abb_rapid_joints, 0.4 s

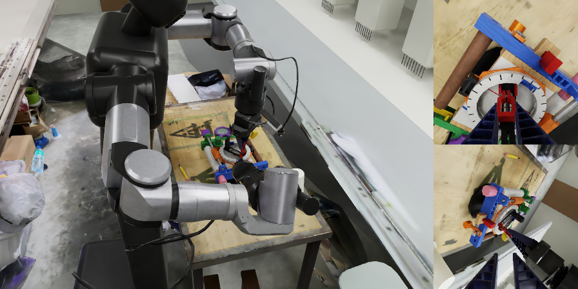R joints -9 -85 12 -93 -143 83 51, 264 -256 226, -14 82 -55, -52 41 75, 18. L joints -97 25 -75 -88 91 87 44, 309 -40 151, -3 1 -100, -64 -77 0, 18. Camera 113 -981 905, 9 78 -62, 99 -12 0
T_ROB_R: MoveAbsJ [-9.4,-84.6,12.0,-92.7,-142.6,82.9,50.8], vmax, fine, tool0;
T_ROB_R: g_MoveTo 17.6;
T_ROB_L: MoveAbsJ [-97.3,25.1,-75.3,-88.0,91.2,87.5,44.0], vmax, fine, tool0;
T_ROB_L: g_MoveTo 18.2;

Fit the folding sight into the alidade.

T_ROB_R: g_MoveTo 17.0;
T_ROB_L: MoveAbsJ [-97.7,25.2,-75.3,-88.0,91.7,87.7,44.0], vmax, fine, tool0;
T_ROB_L: g_MoveTo 0.0;
